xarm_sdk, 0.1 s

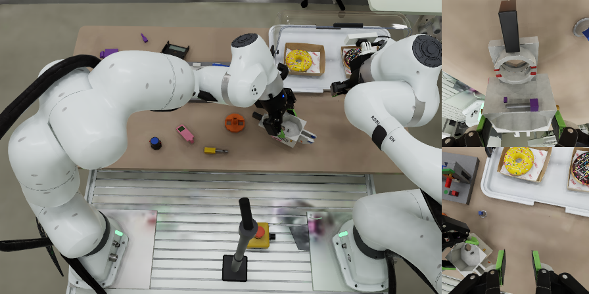R 357 -309 208, 35 14 -93, 22 -97 -6, 40. L 307 -172 86, -22 -44 -87, 88 -48 3, 79. Camera -208 25 1051, 42 1 -91, 2 -100 0
right.set_servo_cartesian([357.2, -308.8, 208.2, -176.1, -22.0, 11.5])
right.set_gripper_position(393)
left.set_servo_cartesian([307.0, -171.5, 86.4, 178.3, 29.4, 60.5])
left.set_gripper_position(765)

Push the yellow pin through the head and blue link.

right.set_servo_cartesian([349.8, -276.5, 197.9, -173.0, -19.7, 3.9])
right.set_gripper_position(392)
left.set_servo_cartesian([315.4, -140.3, 98.3, 177.9, 29.2, 58.9])
left.set_gripper_position(376)
